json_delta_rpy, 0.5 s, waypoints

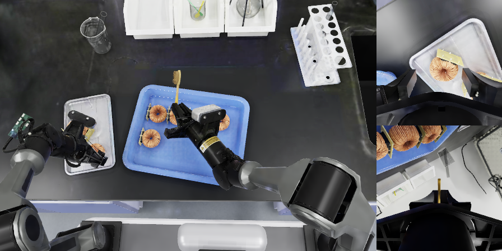R 328 83 141, 80 57 -16, -43 74 51, 4. L 230 340 58, 15 -9 -98, 39 92 -3, 74. Camera 2 4 856, 36 7 -93, 2 -100 -7

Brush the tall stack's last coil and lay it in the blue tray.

{"right": {"position": {"x": -0.6, "y": -0.8, "z": 2.1}, "rotation": {"roll": 0.1, "pitch": 0.2, "yaw": 0.0}, "grip": 0.00}, "left": {"position": {"x": 13.7, "y": 5.4, "z": 2.7}, "rotation": {"roll": 1.0, "pitch": -2.7, "yaw": 0.6}, "grip": 0.87}}
